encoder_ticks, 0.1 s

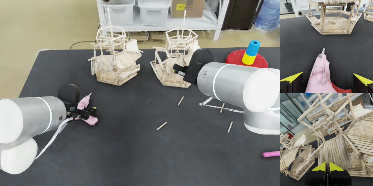R joints -29 -60 29 100 -155 59 120, 715 -80 116, 76 39 -52, 6 -84 -54, 3. L joints -10 -52 44 108 42 117 -4, 627 265 16, 66 -25 -71, -34 -94 0, 85. Camera 94 41 690, 67 2 -74, 0 -100 -2
1719,1361,2381,3188,289,2716,3410,3,1936,1451,2545,3276,2527,3382,2007,85

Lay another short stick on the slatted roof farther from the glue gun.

1719,1363,2383,3188,288,2716,3408,0,1936,1451,2545,3276,2527,3382,2007,85
